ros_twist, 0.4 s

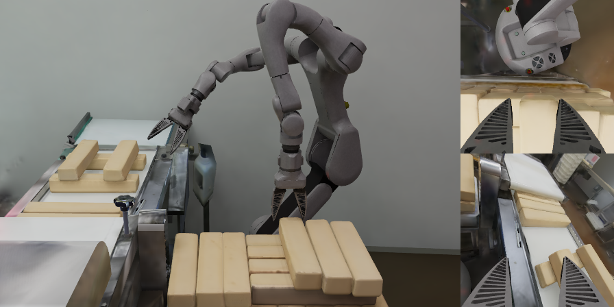R 563 -237 205, 70 29 -65, 67 -58 46, 100. L 247 288 79, -1 0 -100, -94 33 1, 89. Camera 977 1682 876, -33 -88 -34, -94 35 0

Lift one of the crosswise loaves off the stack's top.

right_twist: {linear: {x: 0.002, y: 0.142, z: 0.035}, angular: {x: 0.27, y: 0.41, z: -0.30}}
right_gripper: {position: 0.100}
left_twist: {linear: {x: 0.048, y: -0.011, z: -0.001}, angular: {x: 0.00, y: 0.00, z: 0.00}}
left_gripper: {position: 0.089}
